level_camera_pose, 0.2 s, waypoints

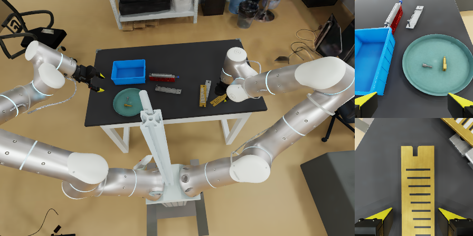R 285 1022 723, 0 100 -1, -59 0 80, 56. L -480 874 730, 49 85 18, 11 15 -98, 85. Camera 1036, -2 88 48, 100 2 0
R571755431500600499441500580056 L380718433549585518511515402085

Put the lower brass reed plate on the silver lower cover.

R571755431500600499441501580059 L380719433548586517510514402085
